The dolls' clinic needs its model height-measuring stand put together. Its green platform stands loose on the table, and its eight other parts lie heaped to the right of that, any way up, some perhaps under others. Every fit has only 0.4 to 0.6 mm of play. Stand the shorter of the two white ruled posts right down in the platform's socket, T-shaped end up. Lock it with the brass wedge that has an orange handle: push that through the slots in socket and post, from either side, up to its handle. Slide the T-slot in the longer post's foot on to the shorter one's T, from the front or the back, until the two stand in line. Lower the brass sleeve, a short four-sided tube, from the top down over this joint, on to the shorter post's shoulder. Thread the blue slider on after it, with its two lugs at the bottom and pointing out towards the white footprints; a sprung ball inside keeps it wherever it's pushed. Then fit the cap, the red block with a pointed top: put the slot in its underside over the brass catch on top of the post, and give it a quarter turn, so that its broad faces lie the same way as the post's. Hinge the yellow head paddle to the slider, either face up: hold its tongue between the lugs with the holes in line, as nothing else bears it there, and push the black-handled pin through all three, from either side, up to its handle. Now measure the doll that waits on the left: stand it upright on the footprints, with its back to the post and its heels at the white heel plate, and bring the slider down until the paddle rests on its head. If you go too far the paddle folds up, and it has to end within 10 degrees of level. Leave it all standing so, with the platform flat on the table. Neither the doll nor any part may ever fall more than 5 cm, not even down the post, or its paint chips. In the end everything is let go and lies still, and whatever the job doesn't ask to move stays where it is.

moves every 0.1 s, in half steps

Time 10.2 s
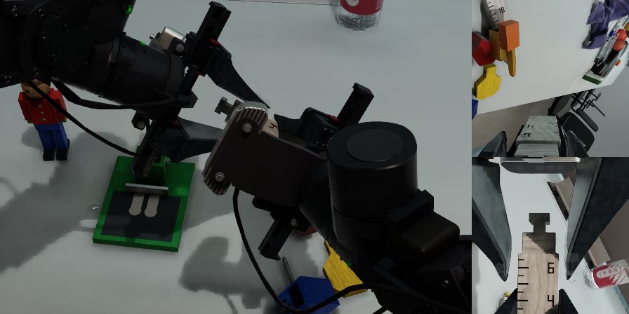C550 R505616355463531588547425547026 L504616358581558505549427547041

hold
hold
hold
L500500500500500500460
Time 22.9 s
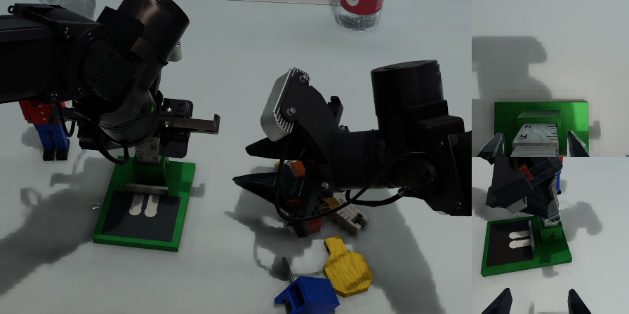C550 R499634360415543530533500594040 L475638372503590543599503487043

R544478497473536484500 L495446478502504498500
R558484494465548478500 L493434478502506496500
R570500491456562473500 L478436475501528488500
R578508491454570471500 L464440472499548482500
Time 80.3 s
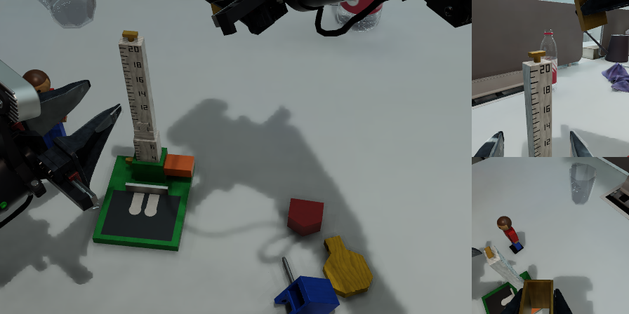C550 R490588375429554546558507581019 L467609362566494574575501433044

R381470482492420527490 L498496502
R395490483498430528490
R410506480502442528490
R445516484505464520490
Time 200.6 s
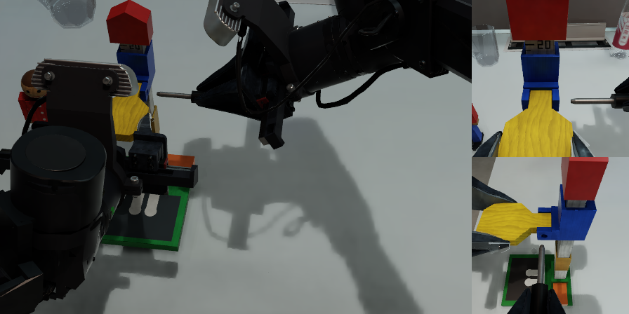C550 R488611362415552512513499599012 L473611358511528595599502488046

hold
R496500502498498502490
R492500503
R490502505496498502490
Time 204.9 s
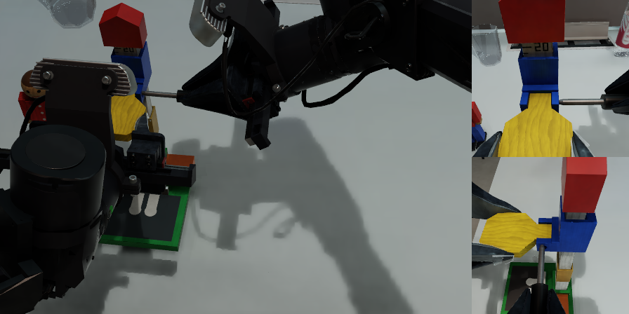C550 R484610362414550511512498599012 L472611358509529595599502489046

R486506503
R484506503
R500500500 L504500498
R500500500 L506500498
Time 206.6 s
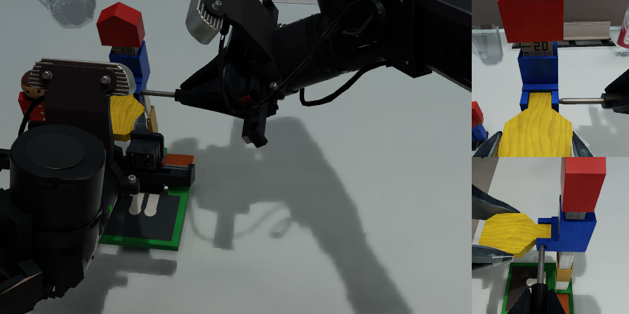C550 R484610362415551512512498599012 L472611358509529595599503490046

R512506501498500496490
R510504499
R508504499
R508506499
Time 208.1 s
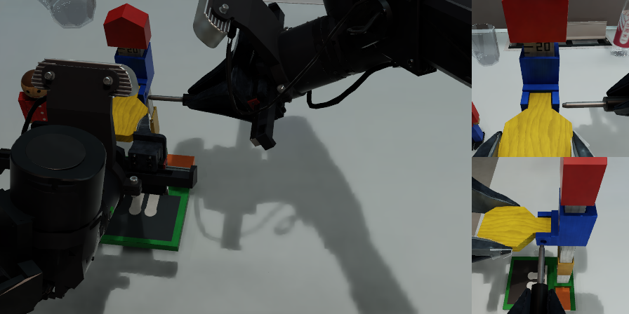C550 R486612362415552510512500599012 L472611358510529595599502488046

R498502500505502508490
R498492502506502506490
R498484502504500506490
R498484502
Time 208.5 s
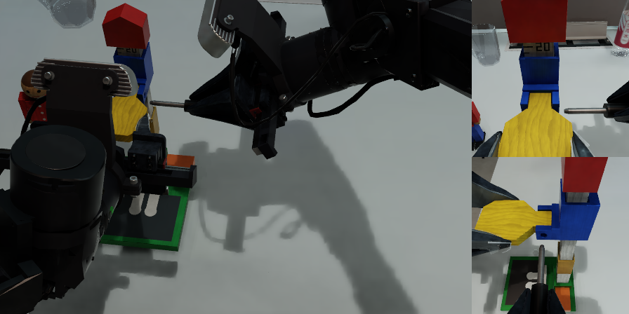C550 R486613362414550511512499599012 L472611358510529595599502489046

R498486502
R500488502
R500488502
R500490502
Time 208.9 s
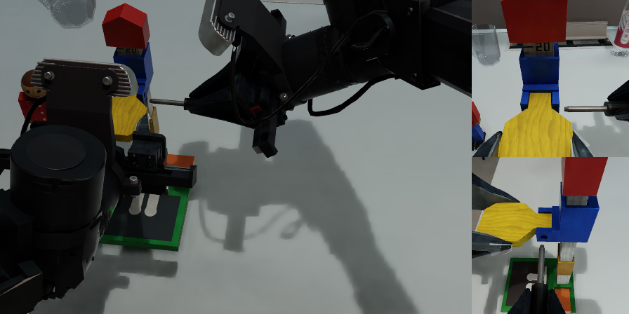C550 R486612362414549511512498599012 L472611358510529595599502489046

R500492502
R500496502
hold
hold
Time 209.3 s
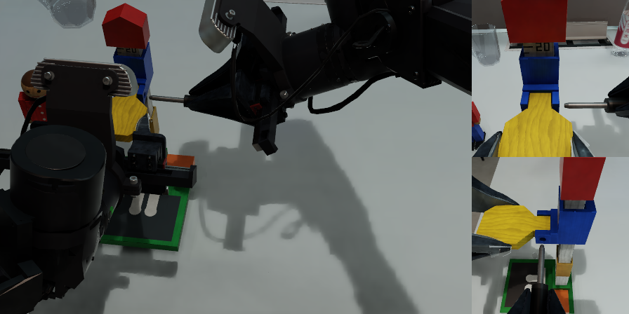C550 R486612362414549512512498599012 L472611358510529595599502489046

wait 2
R498496500
R496492500500500502490
R496496500
hold
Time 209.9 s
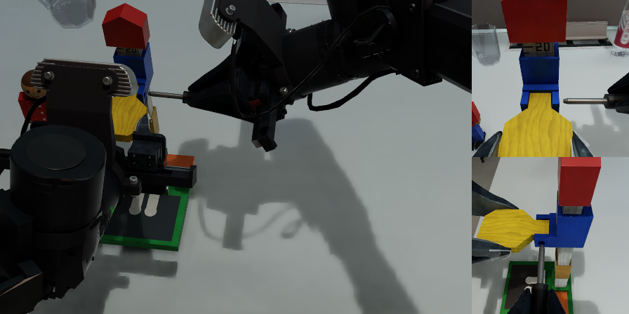C550 R486611362413548512512498599012 L472611358510529595599502489046

hold
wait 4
R500502500500500498490
hold
R500504498
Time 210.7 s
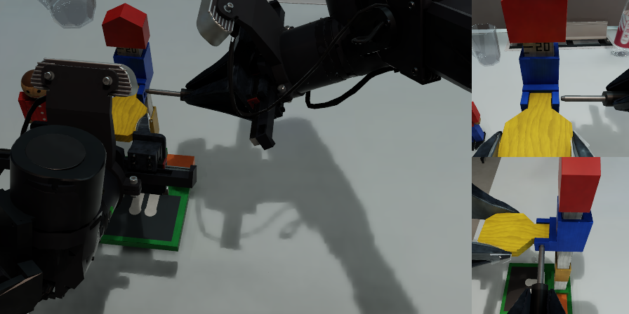C550 R485610362413548512512497599012 L472611358510529595599502489046

R500506498
R498506500
R498504500
R498504502
R498504502
R498504502
R496504502
R496504502
R494504502
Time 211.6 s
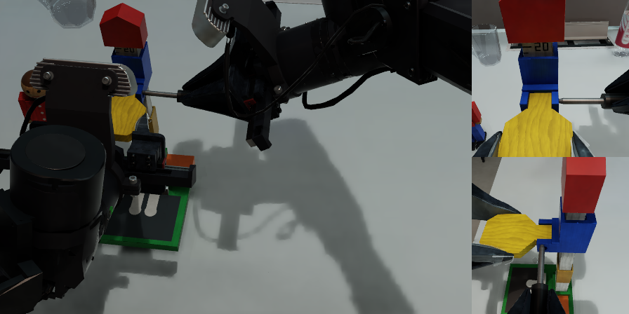C550 R485610362413549511512497599012 L472611358510529595599503489046

R492504503
R490504503
R488504503
R500500500
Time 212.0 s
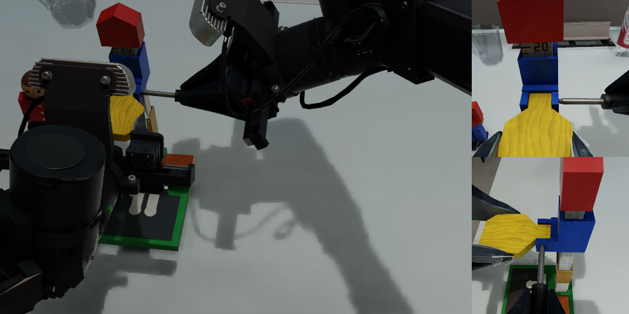C550 R484610362413549511512498599012 L471611358509529595599503490046

R500500500 L506500500
L504500500
hold
hold
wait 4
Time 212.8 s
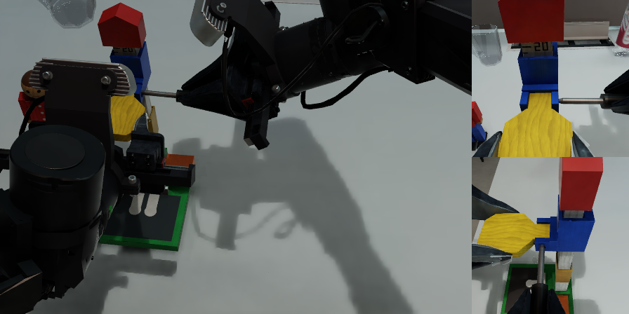C550 R484610362414549512512498599012 L472611358509529595599503490046

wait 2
R500500500
R502500500
R504500500
hold
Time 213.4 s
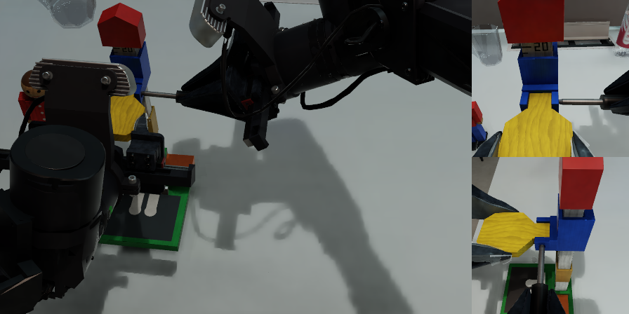C550 R484611362414549512513498599012 L472611358510529595599502489046

hold
hold
R504498500
R504498500
R502500500
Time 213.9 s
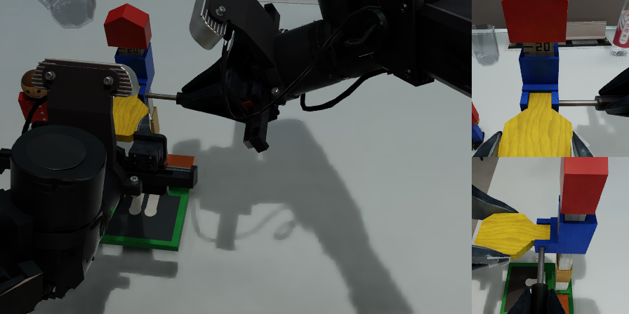C550 R484611362414549512512498599012 L473611358511529595599502488046

hold
hold
hold
R500500500
hold
R498500500
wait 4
R496500500
R496500500
R494500500
R492500503
R492500503
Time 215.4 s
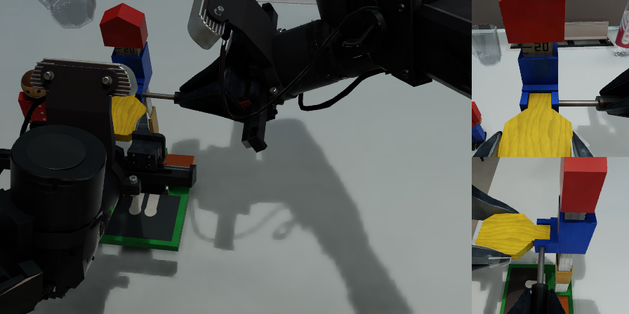C550 R484611362414549512512498599012 L472611358510529595599503489046

R492500503
R490502501
R490500501
R490500503
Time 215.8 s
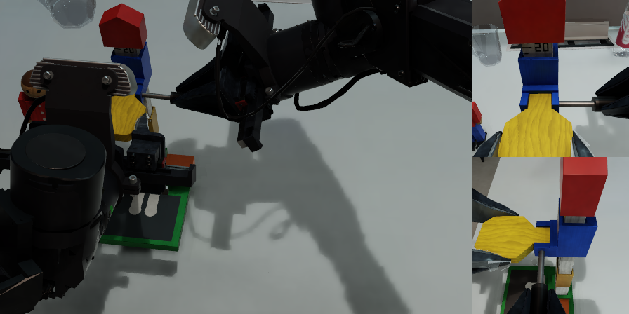C550 R483611362414549512512498599012 L472611358509529595599503489046

R486500503
R484500503
R482500501
R480500501
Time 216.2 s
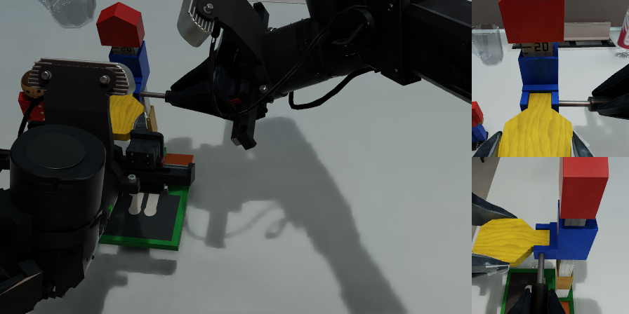C550 R482611363414549511512499599012 L471611359508529595600502491046

R500500500
R500500500500500500490 L506500498
L506500498
hold
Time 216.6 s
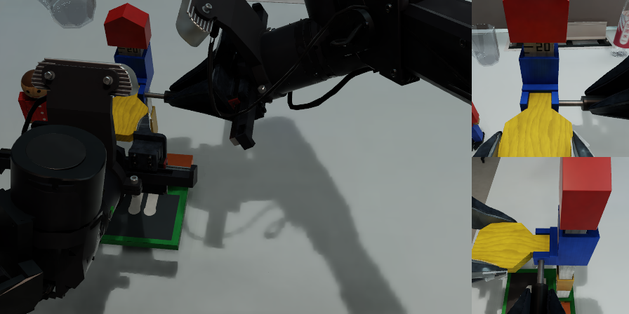C550 R481611363413549511512499599012 L472611358510529595599502488046

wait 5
R500500500
R500502502
hold
R498504502
R496502502
R496502502
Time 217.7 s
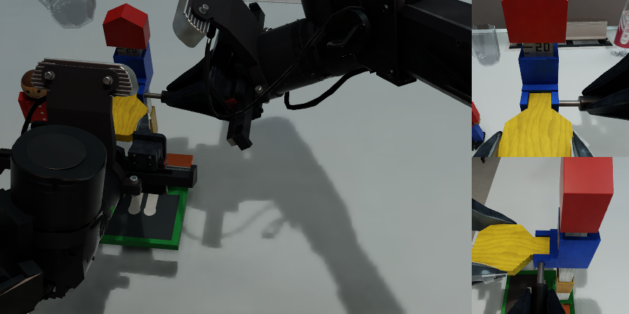C550 R481611363413549511512498599012 L472611358510529595599502489045

R496502502
R496502502
R494502502
R494502502
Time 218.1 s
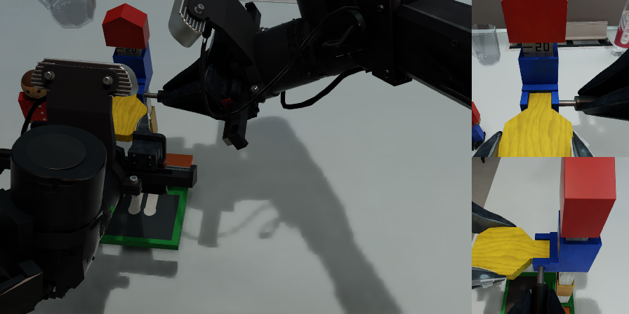C550 R480611363413549511512498599012 L472611358510529595599502489045

R494502502
R494502502
R494502502
R494502502
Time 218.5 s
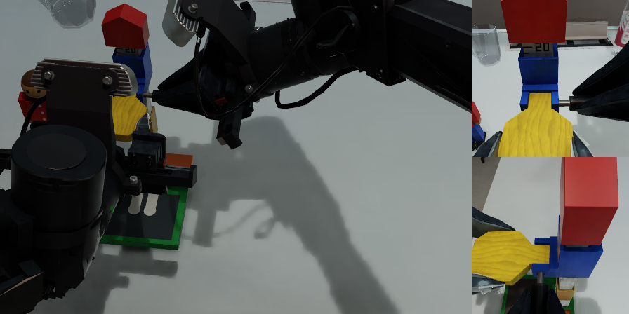C550 R478611363413549511512498599012 L472611358510529595599502489045

R496502502
R494502502
R494502502
R494504502
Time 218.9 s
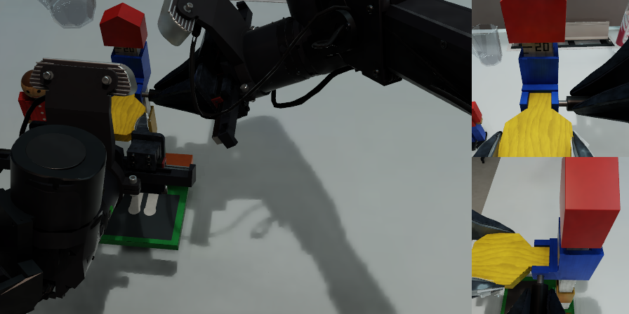C550 R478611363413549511512498599012 L472611358509529595599503490045

R492504503
R492502503
R492502503
R494504502
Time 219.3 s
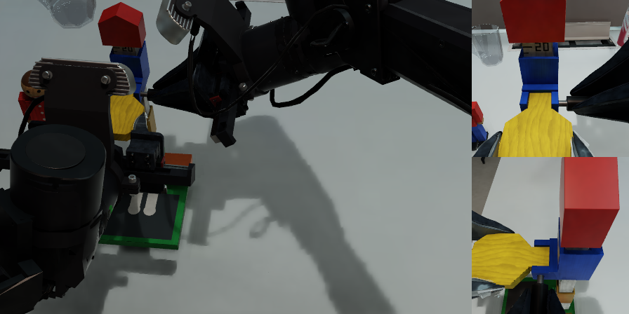C550 R477611363413549511512499599012 L472611358509529595599503490045

R494504500
R494504500
R494504502
R500500500
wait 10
R502500500500500498490
hold
hold
R502500500500500496490
hold
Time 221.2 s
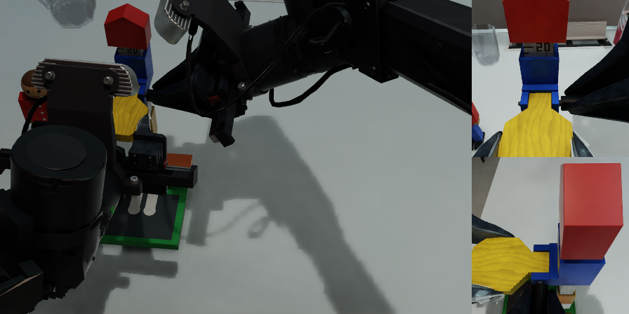C550 R477611363414550511512499599012 L473611358511529595599502488045

R504500502 L496500502
R504500502498500498490 L492500503
R504502502 L492500503
R504502502 L492500503
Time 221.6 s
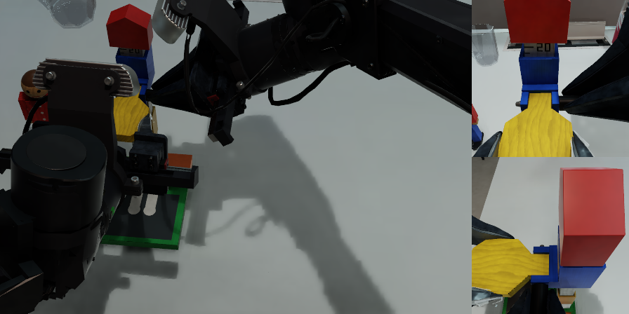C550 R477611363414551511512499599012 L473611358511529595599502488045

L492500503
R500502500 L494500502
L494500502
R498502500 L496500502
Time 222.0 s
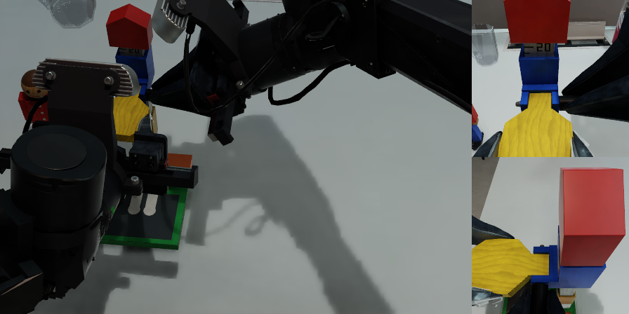C550 R477611363415551510512499599012 L473611358511529595599502488045

R496500500
hold
R496502502
R496502502
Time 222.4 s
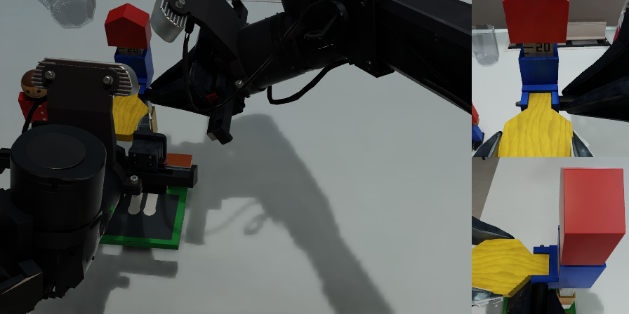C550 R477611363415551510512499599012 L472611358511529595599502488045

hold
hold
hold
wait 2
R498500500500502500514 L500500500500500500514
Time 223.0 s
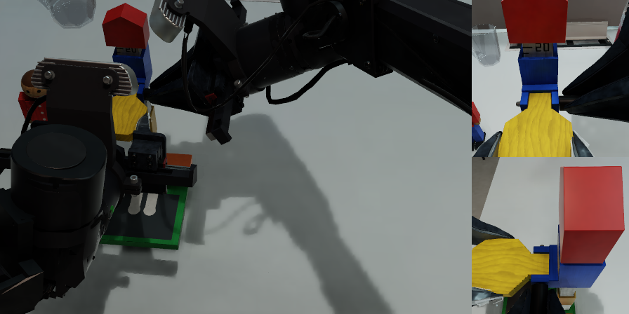C550 R476611363414551510512499599013 L472611358510529595599502489046

R500500500500502500511 L500500500500500500511
R500502500500502498508 L500500500500500498509
R502504500
hold
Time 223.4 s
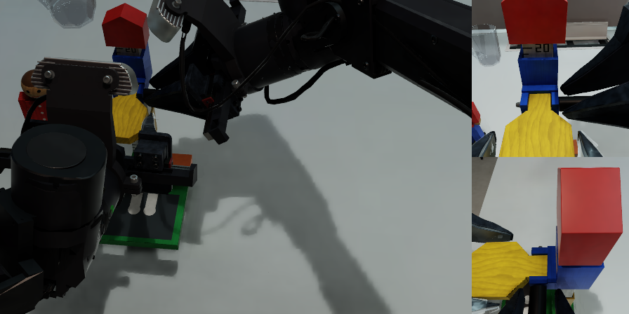C550 R476611364415551511512499599022 L472611358510529595599502489055

hold
hold
hold
hold
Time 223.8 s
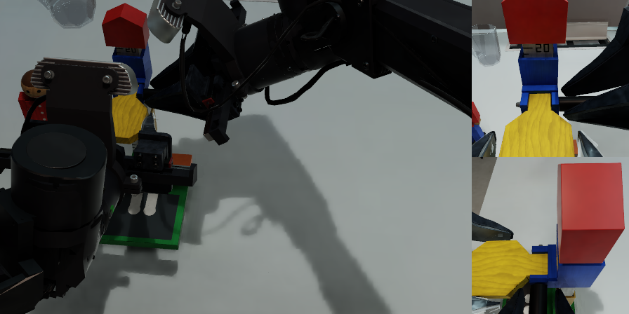C550 R476611363415552511512499599022 L472611358510529595599502489055

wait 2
R516488497500500500505 L499496482500500500509
R532480496500500500505 L496492464500500500509
R544466493 L493484448500498502505
R551462491502498504500 L490482443
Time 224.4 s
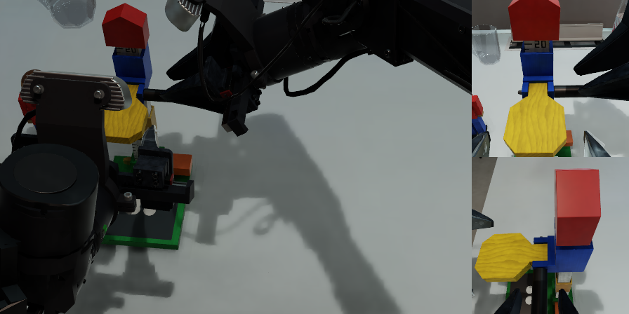C550 R482607363415552512514500599026 L472608351511528595599501488064

R558490474501496508500 L468488434498492502500
R564516462501494512500 L443496430498486502500
R544564463503494512500 L414526472498480502500
R522594469507494514500 L397552513498480502500
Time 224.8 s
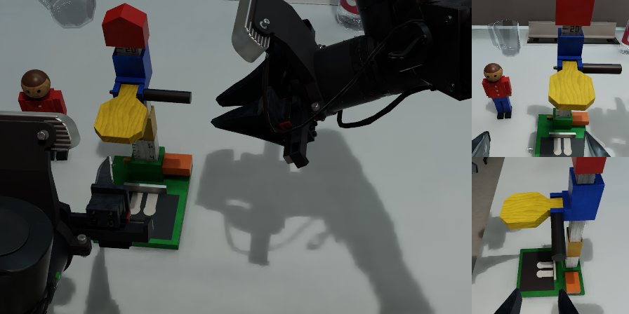C550 R493615357413548511513502599026 L460610343503529596600501497064

R498610476507494512500 L409566552500484500500
R489610485509494511500 L433558573504490498500
R484598493507496510500 L454554589504494498500
R480588493505496508500 L466548598506496500500
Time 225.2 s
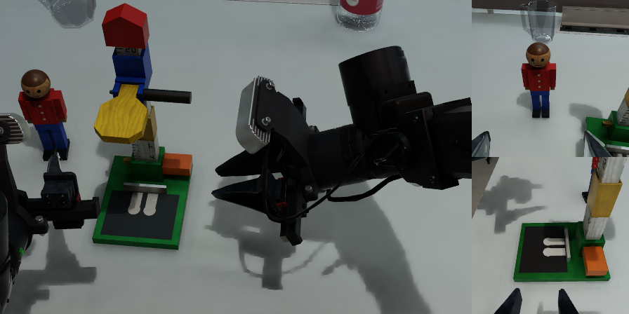C550 R492636353411544510511500599026 L445624357493530595600501507064

R480560497504498506500 L484536593506500500500
R484544497502498506500 L495526582506502500500
R492522499 L502518562
R498510498 L503516546
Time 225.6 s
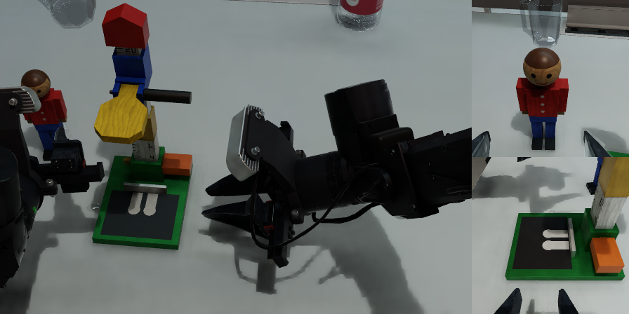C550 R489643353410542511511498599026 L444631371493529596600501508064

R500502496 L502506524
R500504496 L503500510
R500504496
R500504496
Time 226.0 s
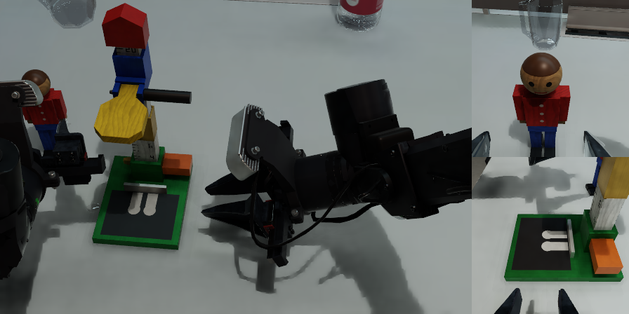C550 R489643353410541511511498599026 L444631374493528596600500508064

R500504496
R500504496
hold
hold
